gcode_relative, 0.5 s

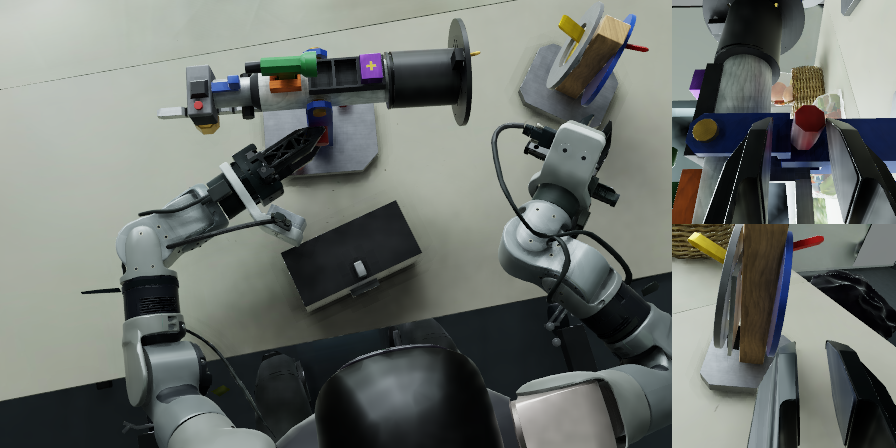R 289 -302 132, 70 -68 -22, -64 -73 22, 15. L 340 7 121, 38 -93 -2, 1 2 -100, 28. Camera 77 42 933, 20 -4 -98, -21 -98 0

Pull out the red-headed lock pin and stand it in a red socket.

T1 G91 G1 X-15.0 Y5.0 Z2.1 A0.0 B0.2 C0.1 S14.3
T2 G91 G1 X-0.7 Y0.7 Z-0.4 A0.0 B0.0 C0.0 S28.5
